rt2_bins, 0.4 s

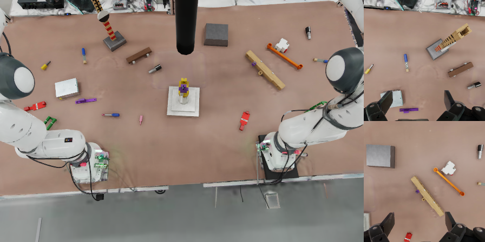R 573 -532 459, -1 0 -100, -4 -100 0, 83. L 628 509 457, 13 -2 -99, 7 -100 3, 84. Camera -177 11 1164, 29 -1 -96, -6 -100 0

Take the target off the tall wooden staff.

0 128 128 128 128 128 128 2 134 117 112 136 105 138 0
